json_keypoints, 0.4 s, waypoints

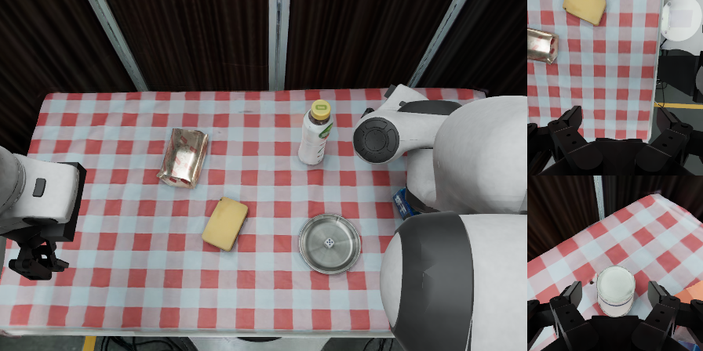R 620 -343 113, 51 -39 -77, -61 -80 0, 75. L 323 248 312, -1 0 -100, -100 -1 1, 85. Camera 172 -54 886, 39 1 -92, 0 -100 -1
{"right": {"points": [558.8, -296.3, 205.1, 648.6, -305.4, 112.9, 591.2, -380.9, 113.3]}, "left": {"points": [324.4, 248.0, 432.2, 270.6, 247.8, 312.7, 375.5, 248.4, 311.6]}}

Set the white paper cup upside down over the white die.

{"right": {"points": [593.0, -323.7, 153.2, 682.8, -332.6, 60.9, 625.2, -408.4, 61.3]}, "left": {"points": [324.3, 248.0, 432.1, 270.5, 247.8, 312.7, 375.5, 248.5, 311.5]}}
